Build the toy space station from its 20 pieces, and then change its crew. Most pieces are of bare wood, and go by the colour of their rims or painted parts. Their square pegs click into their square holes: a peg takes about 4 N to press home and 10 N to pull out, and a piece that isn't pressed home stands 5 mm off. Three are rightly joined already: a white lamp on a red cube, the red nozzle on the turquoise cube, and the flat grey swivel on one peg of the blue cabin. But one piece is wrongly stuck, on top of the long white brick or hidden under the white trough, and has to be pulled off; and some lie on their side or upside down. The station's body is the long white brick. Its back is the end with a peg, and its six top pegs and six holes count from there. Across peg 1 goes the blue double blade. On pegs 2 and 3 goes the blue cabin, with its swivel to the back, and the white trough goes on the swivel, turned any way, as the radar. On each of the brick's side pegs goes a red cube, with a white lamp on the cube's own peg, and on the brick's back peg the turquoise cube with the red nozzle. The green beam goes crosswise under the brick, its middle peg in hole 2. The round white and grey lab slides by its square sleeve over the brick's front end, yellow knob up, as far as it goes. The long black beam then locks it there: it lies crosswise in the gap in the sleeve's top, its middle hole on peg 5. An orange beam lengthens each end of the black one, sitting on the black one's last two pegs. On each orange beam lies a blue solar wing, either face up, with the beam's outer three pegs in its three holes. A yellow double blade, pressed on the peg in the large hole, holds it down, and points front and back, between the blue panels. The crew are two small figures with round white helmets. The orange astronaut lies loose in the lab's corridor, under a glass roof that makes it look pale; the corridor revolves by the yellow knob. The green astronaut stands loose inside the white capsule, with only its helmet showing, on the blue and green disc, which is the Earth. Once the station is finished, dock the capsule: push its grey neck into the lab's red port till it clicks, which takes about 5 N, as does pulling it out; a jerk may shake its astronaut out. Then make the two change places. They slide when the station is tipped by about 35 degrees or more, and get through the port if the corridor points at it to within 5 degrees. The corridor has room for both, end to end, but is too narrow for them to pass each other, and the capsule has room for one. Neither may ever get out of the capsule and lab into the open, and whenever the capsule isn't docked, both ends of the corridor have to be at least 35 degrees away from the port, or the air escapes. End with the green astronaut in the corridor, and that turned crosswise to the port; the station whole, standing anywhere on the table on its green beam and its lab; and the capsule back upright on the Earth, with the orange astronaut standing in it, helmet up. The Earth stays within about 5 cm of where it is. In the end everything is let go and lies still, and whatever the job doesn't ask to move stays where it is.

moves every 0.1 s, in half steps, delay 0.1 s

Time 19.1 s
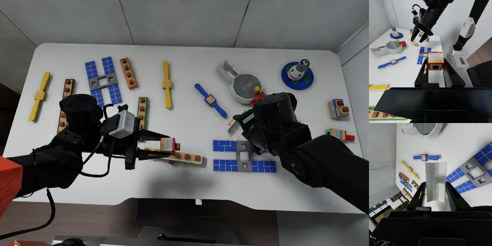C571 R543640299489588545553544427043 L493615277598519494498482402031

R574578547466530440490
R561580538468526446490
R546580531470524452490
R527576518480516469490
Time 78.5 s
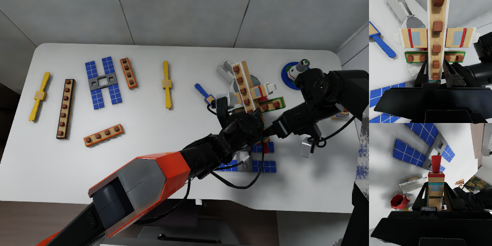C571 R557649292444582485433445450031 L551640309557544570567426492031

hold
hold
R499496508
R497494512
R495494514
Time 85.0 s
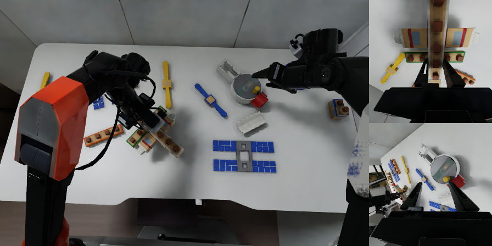C571 R558641334455579542586551498061 L470654303520597483433500425031

R475524536538456477500 L494498496
R473530538540454475500 L494500494
R469538536540456475500 L494500494
R467544537540458475500 L496500496
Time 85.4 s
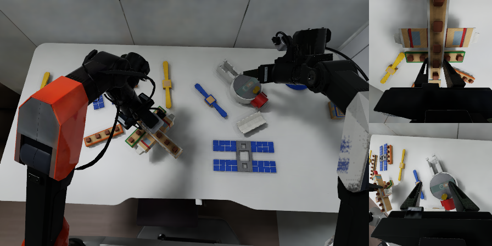C571 R553643343452571551587528541061 L470654303519597483433500426031

R466546533534466477500
R466550529529472480500
R473546520521480484500
R479540514513488489500
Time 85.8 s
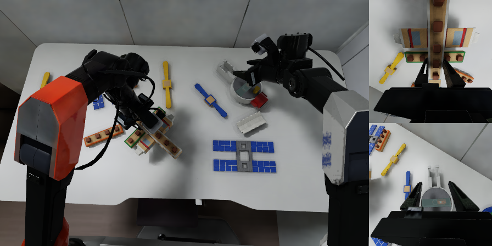C571 R547649350450565558577504563061 L470654303519596482433499425031

R490528503504494496500
R498518496
R502512496
R502512496
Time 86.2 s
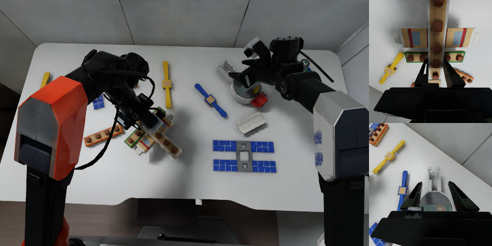C571 R546652351450564558576500565061 L470654303519596482433499425031

R502512496
R502510496
R502508498
R502506498
R502506498
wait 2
R496514504
R493528509
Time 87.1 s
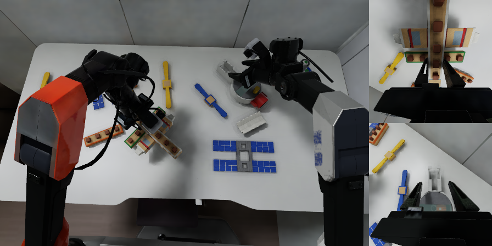C571 R546652351450564558576500565061 L470654303519596482433499425031

R489542511
R483546511500500498500
R483538513
R485528513
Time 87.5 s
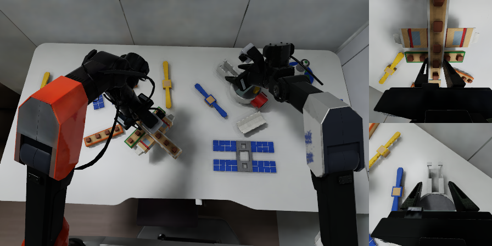C571 R543661352450566557576501565061 L470654303519596482433499425031

R491518513
R493512511
R494506506
R494504504
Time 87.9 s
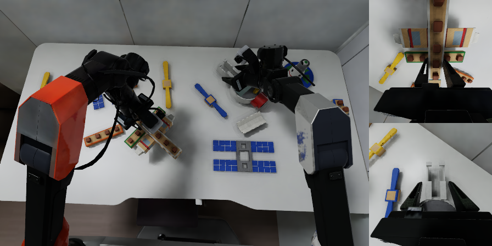C571 R542664354450565557576500565061 L470654303519596482433499425031

R496500502502500500460
R498498502502500500460
R498498502500500500460
R498500500500502500463
